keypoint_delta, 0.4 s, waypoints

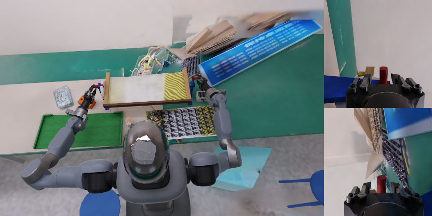R 264 1075 836, -32 33 89, 2 94 -34, 45. L -481 1037 725, 25 1 97, 1 -100 1, 45. Camera 1245, 0 88 47, 100 0 0

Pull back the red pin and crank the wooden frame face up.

R496502502502541486500458516 L499497502500543500500454501
